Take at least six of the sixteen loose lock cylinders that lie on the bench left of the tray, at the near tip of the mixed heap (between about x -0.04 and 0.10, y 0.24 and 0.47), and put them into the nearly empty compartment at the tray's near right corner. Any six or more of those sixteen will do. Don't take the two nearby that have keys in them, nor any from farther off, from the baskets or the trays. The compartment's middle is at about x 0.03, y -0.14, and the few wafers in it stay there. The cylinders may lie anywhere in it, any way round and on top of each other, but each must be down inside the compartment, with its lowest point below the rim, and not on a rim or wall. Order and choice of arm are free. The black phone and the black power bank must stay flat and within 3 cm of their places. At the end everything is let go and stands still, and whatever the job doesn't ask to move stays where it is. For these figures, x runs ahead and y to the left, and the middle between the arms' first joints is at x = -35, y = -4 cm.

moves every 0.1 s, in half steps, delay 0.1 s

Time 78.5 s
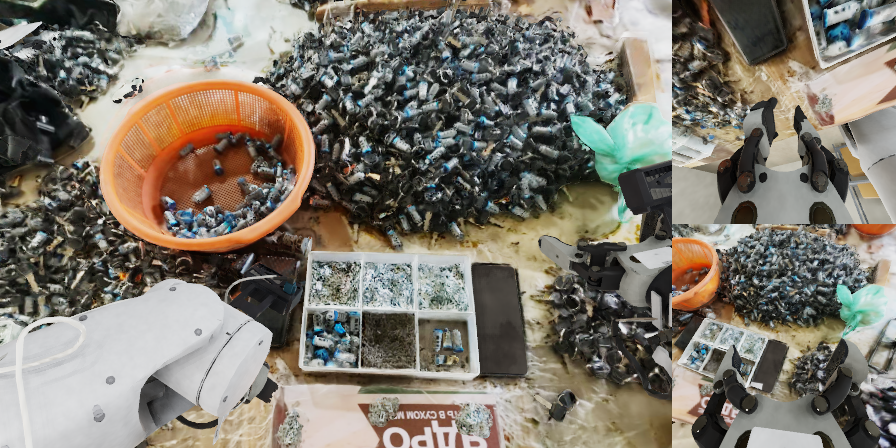C566 R571623306478556580596501526121e628635210 L469661266500600500590500456021e412567222

L373510470498446500500e434528396
L373514470498450500500e446532397
L399536473498460498500
L422554481500468500500
L460554486498484500500
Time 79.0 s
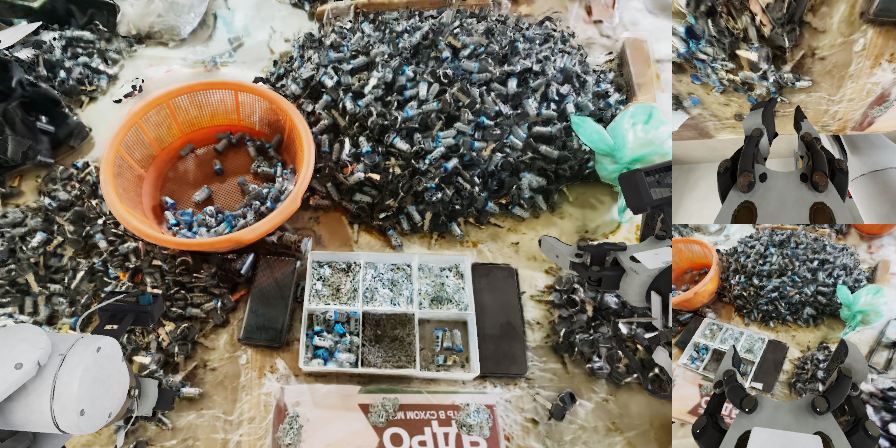C566 R571623306478556580596501526121e628635210 L440666260501600501600499498021e398572200

L485548490
L501526496
L503510494
L502502498
hold
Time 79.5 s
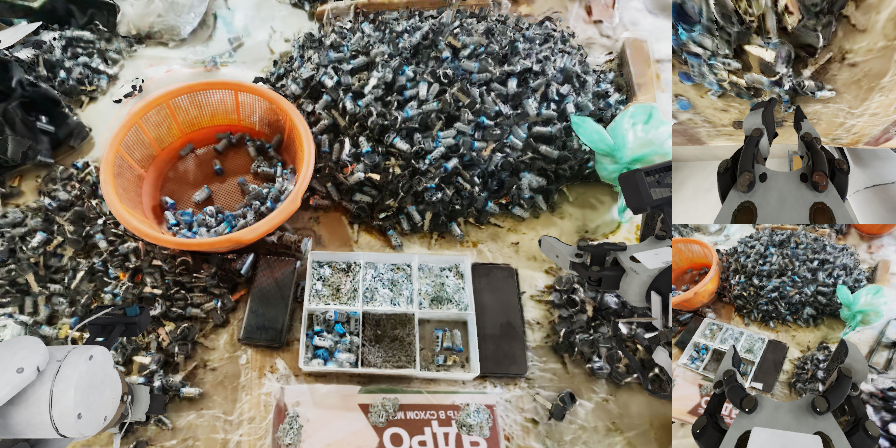C566 R571623306478556580596501526121e628635210 L436674258501600500600499503021e398575199

L502506498
L502510498500498500500
L502512498
L500510498
L500510498
L500512498
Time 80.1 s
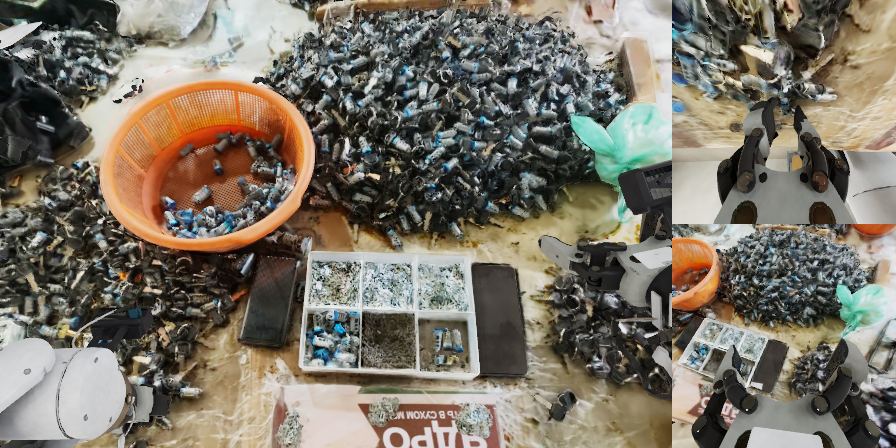C566 R571623306478556580596501526121e628635210 L437676258501600500600499504021e398575200

L500514498
L500514498
L500512498
L500512498
L500508498500500500479
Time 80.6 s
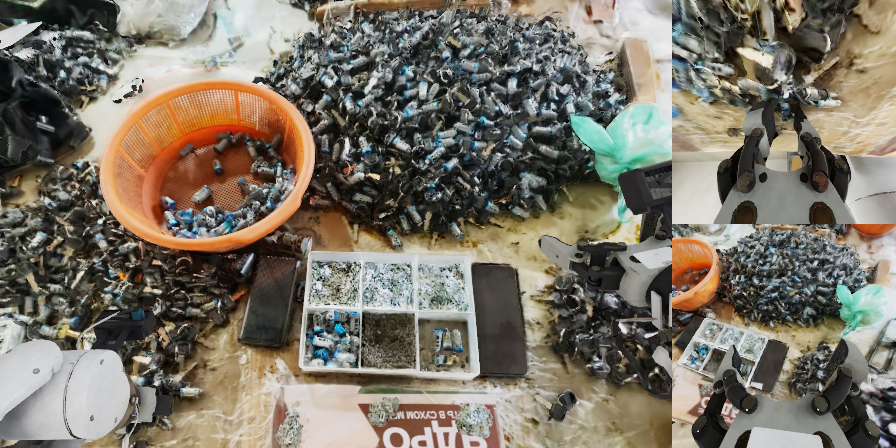C566 R571623306478556580596501526121e628635210 L437678258501600500600499504021e398576200

L501504496500500500479
L501502496500500502489
L501502496500500502489
L500502498500500500489
hold
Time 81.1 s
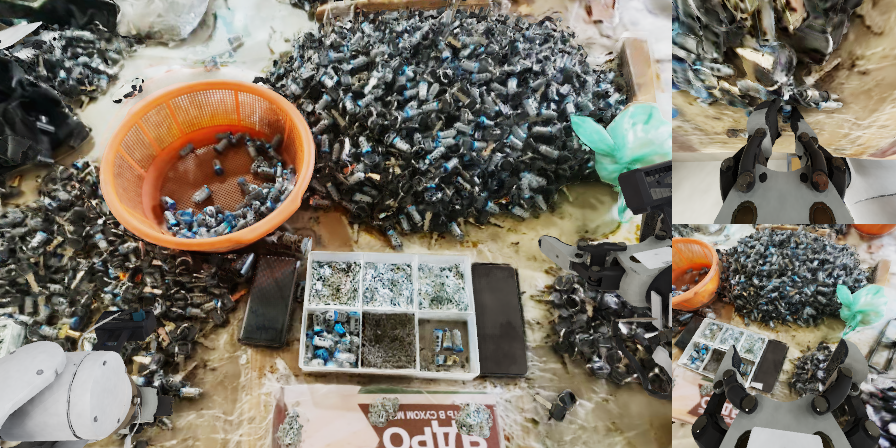C566 R571623306478556580596501526121e628635210 L437679258500600501600500505012e398576201

L500500500
hold
L500498500
hold
L500480500
L500460500
L513426508502512500490
L526402514502522500490
L573414529504538501490
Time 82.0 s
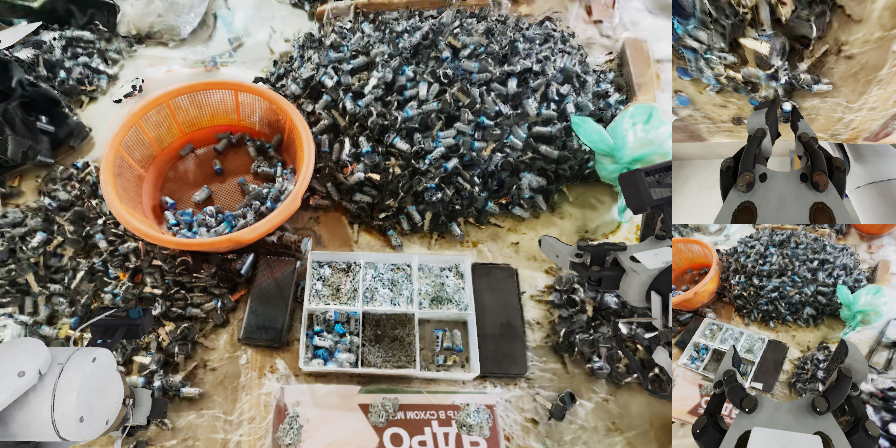C566 R571623306478556580596501526121e628635210 L438669257501600499600499499012e398574201

L610442536504550501490
L636468536502562500490e548496600
L638484536502566500490e562504606
L641494534500570500490
L639494534500572500490
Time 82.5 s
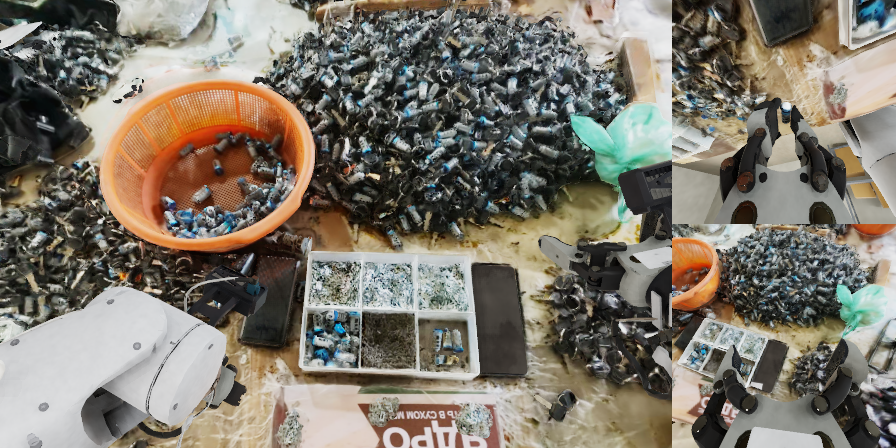C566 R571623306478556580596501526121e628635210 L467659266501600500587500451012e409570218

L636494536500572500490
L636494536500574500490
L638494536502570500490
L638494538502566500490
L638494536500562502490
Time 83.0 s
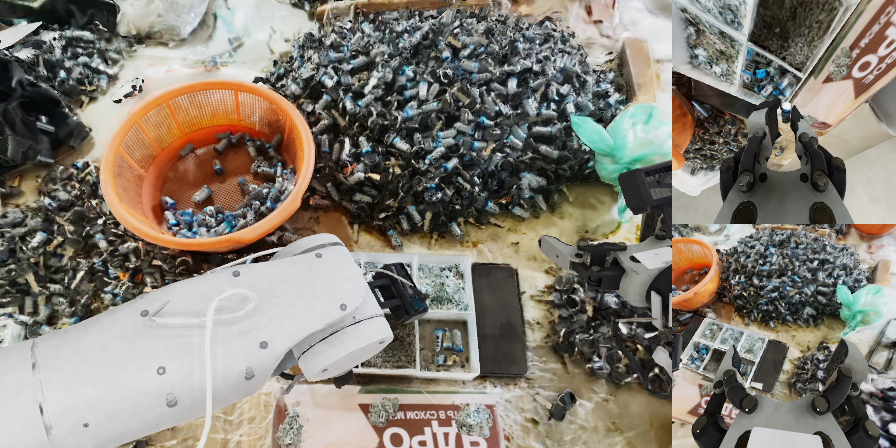C566 R571623306478556580596501526121e628635210 L502658274501600499538499408011e435570240

L638494536502556502490
L636502536502544500490
L634512535502536500490
L590542523500518500490e605526503
L551566511e567534495
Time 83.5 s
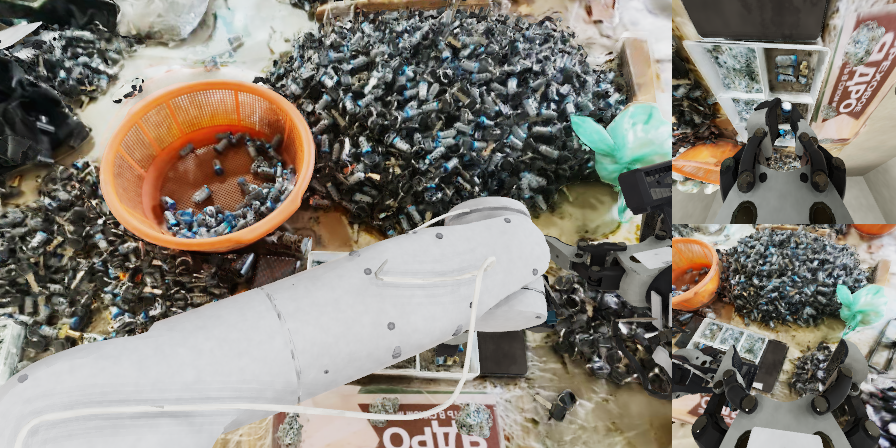C566 R571623306478556580596501526121e628635210 L535660282500600499496499400011e466574248

L511562506
L504544501
L500522500502500500514
L500510500502500500512
L502502500500500500509
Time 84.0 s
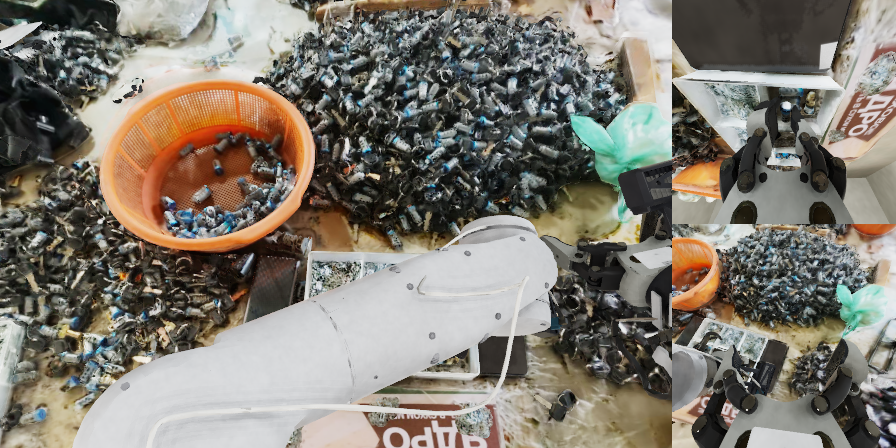C566 R571623306478556580596501526121e628635210 L539671283500600499496499400017e475580247

hold
hold
hold
hold
hold
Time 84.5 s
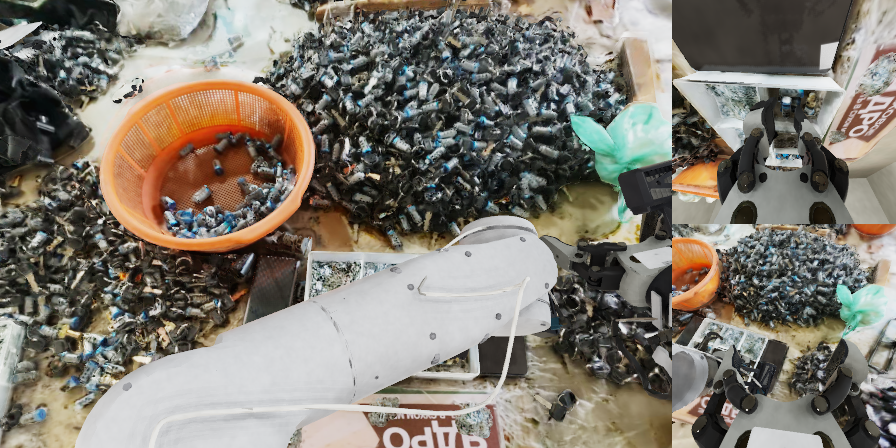C566 R571623306478556580596501526121e628635210 L539671283500600499496499400021e474580247

L500480500
L500462500
L474436500502496498500
L445424500502492498500
L401450498502484500500
L374480492502478500500
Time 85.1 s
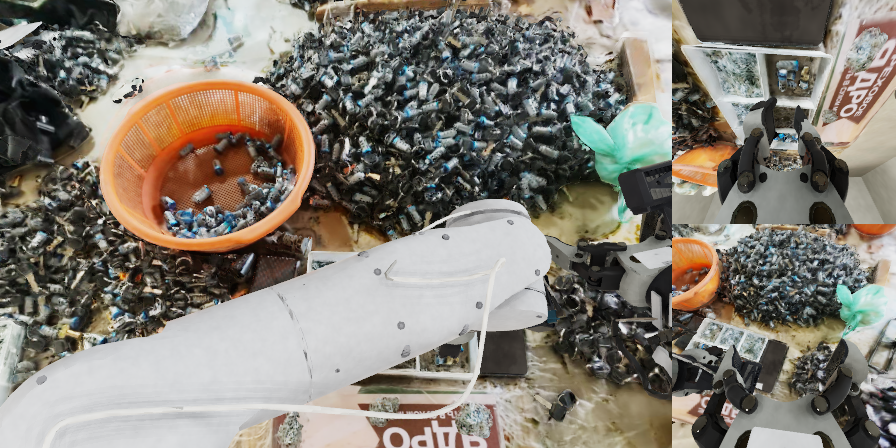C566 R571623306478556580596501526121e628635210 L531660282500600499500499400021e464573247

L358500488500470500500
L360502490500466500500
L360504488500464500500
L360504488500462500500
L358504488500458500500
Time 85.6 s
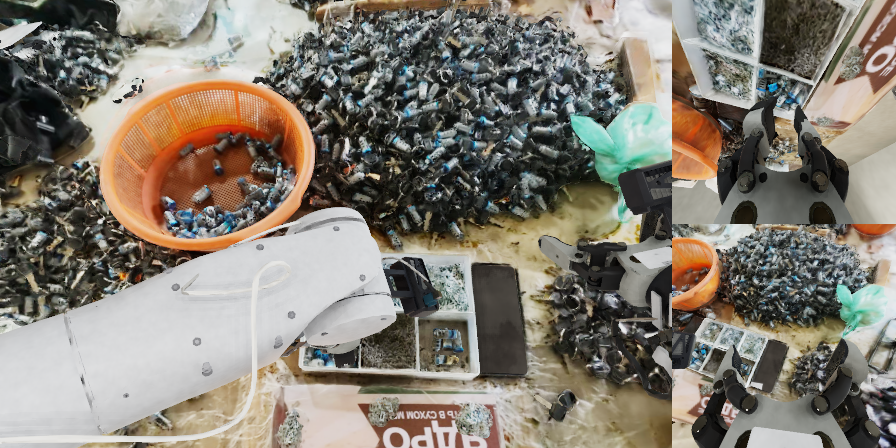C566 R571623306478556580596501526121e628635210 L497659279500600499529499404021e435569240

L358502490502456500500
L360504488502456500500
L360504488502456498500
L360504488502458498500
L358502488500458500500
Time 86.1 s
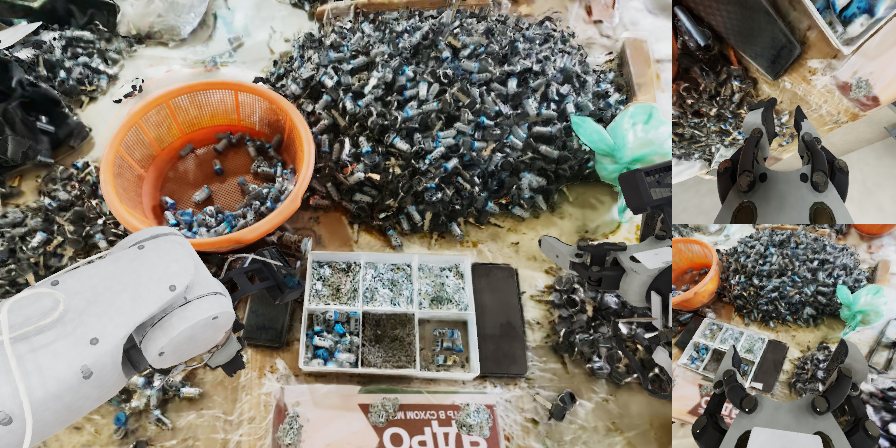C566 R571623306478556580596501526121e628635210 L461661276501600499563499422021e412568223

L362502488500460500500
L360504490502460500500
L358508488502464500500
L358510490500468500500
L382530491500474500500e481526461
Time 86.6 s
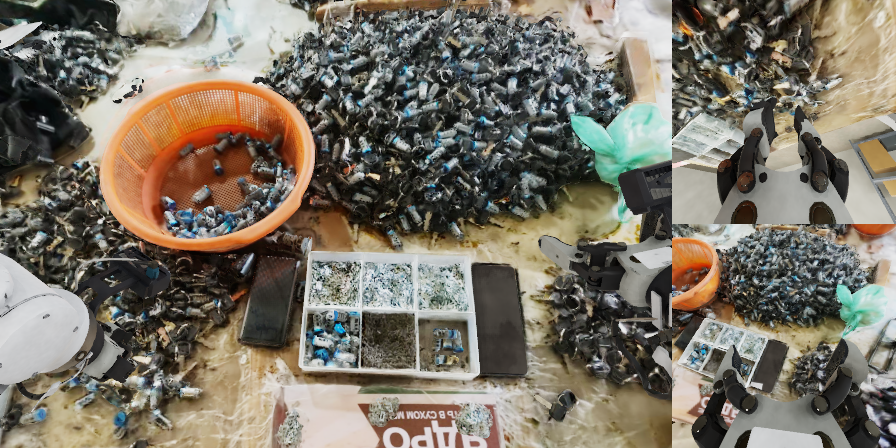C566 R571623306478556580596501526121e628635210 L427663273501600499584499447021e400570205

L406552493502478500500e489530478
L452558493500488500500
L480548497
L500528500
L498510498
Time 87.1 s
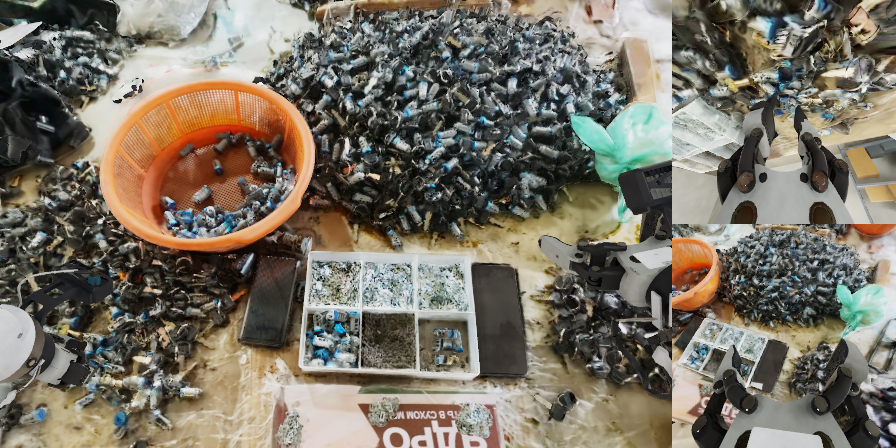C566 R571623306478556580596501526121e628635210 L411673271501600500590499457021e399575202

hold
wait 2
L498504502
L498510500
L498512500
L500510500
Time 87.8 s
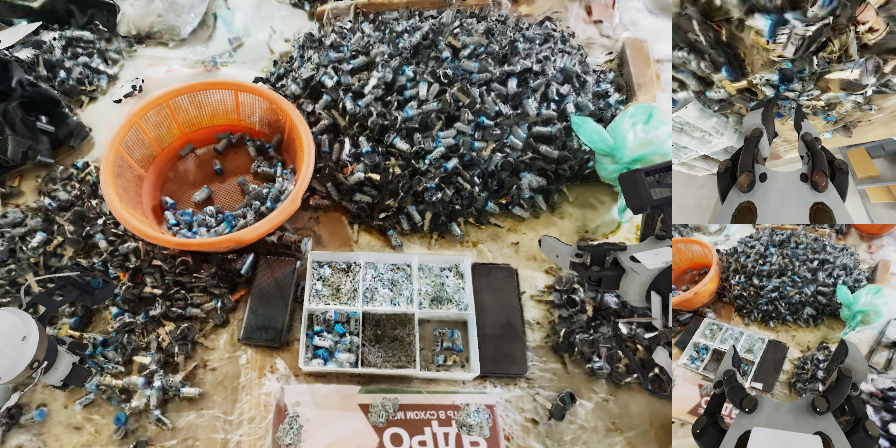C566 R571623306478556580596501526121e628635210 L411675271501600500590499457021e399575202

L500508500
L500510500
L500512500
L500512500
L498512500
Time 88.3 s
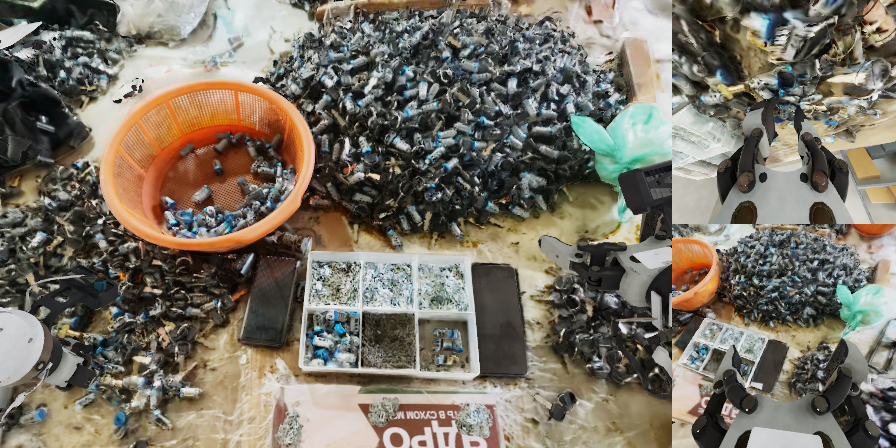C566 R571623306478556580596501526121e628635210 L411677271501600500590499457021e399576203

L498514500
L500500500
L500500500
L500500498
hold
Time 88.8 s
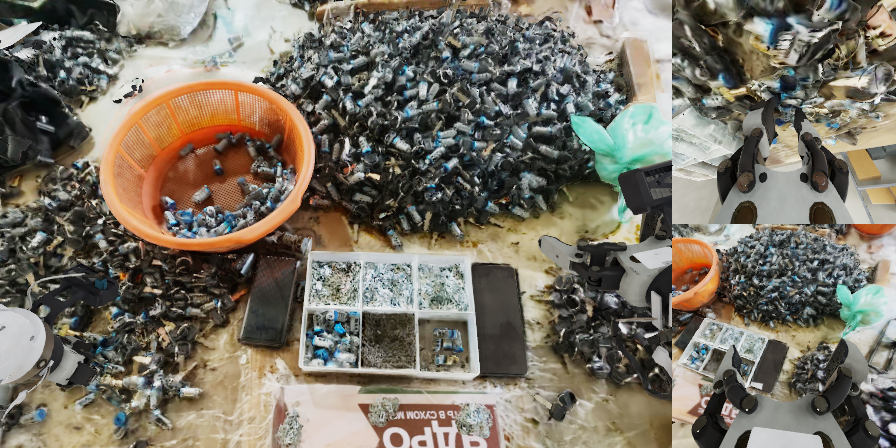C566 R571623306478556580596501526121e628635210 L411678272501600500590499457021e399576204

L500500500502500500478
L500498500502500500478
L502500498500500500489
L500500500500500500490
L500498500500500500490
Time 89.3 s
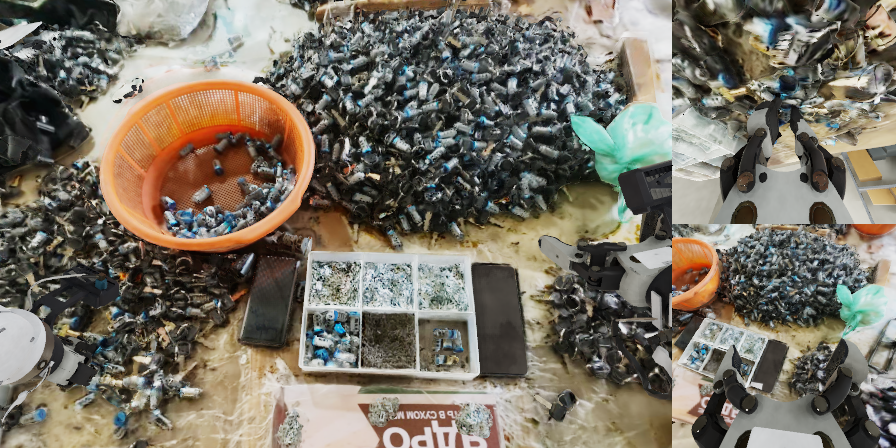C566 R571623306478556580596501526121e628635210 L411678272501600501590500457011e399576203

L500498500500500500490
L500482500
L500464500
L514432504502504498490
L527412506502510498490
L571422510502520498490
L607444511502526500490
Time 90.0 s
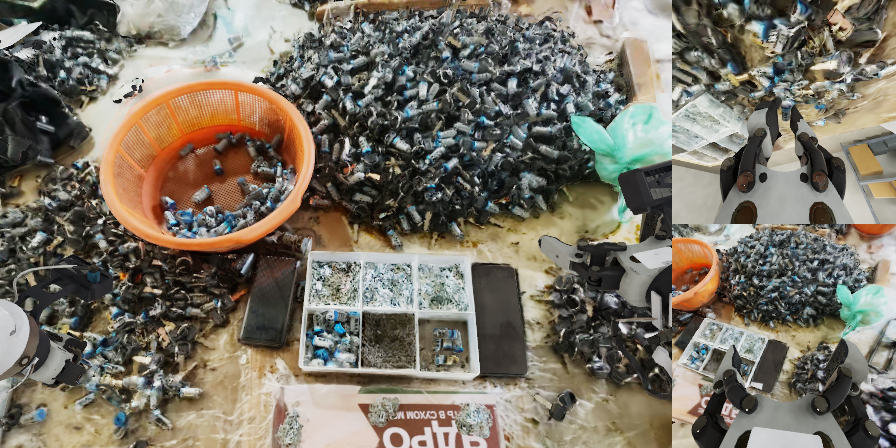C566 R571623306478556580596501526121e628635210 L415665271501600499588499453011e399573201

L634470509502534500490
L636484507502538498490
L637492505500540498490
L636494507502542500490e537506566
L639494506502544500490e544508571
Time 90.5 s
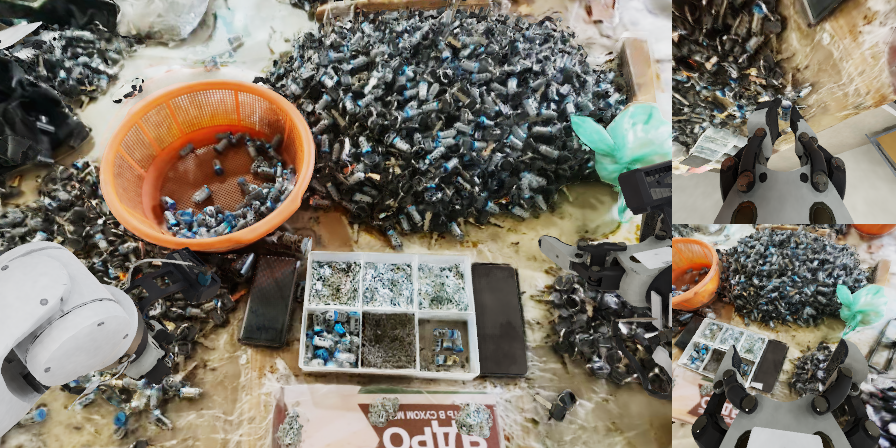C566 R571623306478556580596501526121e628635210 L447659273501600500570499429011e404570212

L639496502500546500490
L637496503500546500490
L637496503500546500490
L635496505500544500490
L637496505500542500490
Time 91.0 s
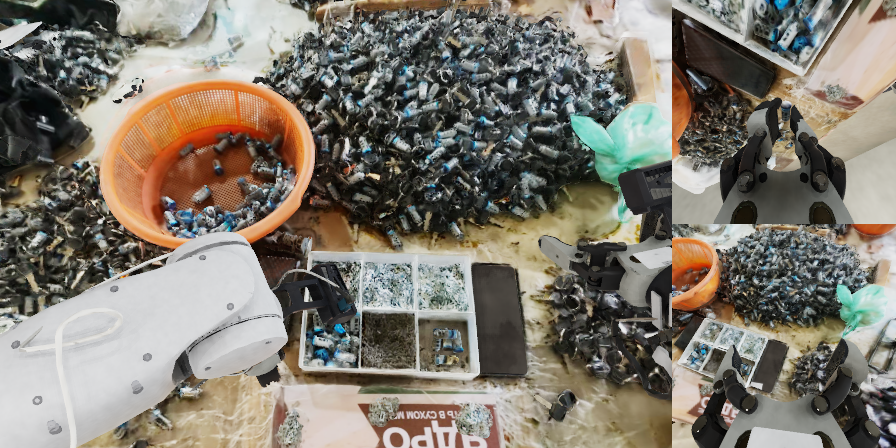C566 R571623306478556580596501526121e628635210 L481658274501600499537499407011e420571230

L637496505500540500490
L637494503500538498490
L637494503500532498490
L637496503500530500490e622492538
L635502503500522500490e627494528
